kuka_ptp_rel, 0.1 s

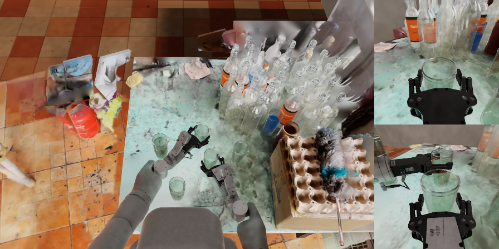R joints -10 13 -15 -82 8 -13 9, 477 -130 59, 91 37 -15, 38 -93 1, 69. L joints -34 -5 38 -28 -18 -26 -20, 600 -90 87, 72 -69 -7, -70 -72 0, 69. Camera -32 4 1272, 50 -2 -87, -2 -100 2

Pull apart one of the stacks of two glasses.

R: PTP_REL {A1 0.06, A2 -0.03, A3 -0.03, A4 0.24, A5 -0.01, A6 0.02, A7 0.01}
R: GRIP(69.8)
L: PTP_REL {A1 0.03, A2 0.02, A3 0.00, A4 -0.09, A5 0.00, A6 0.03, A7 0.04}
L: GRIP(69.8)
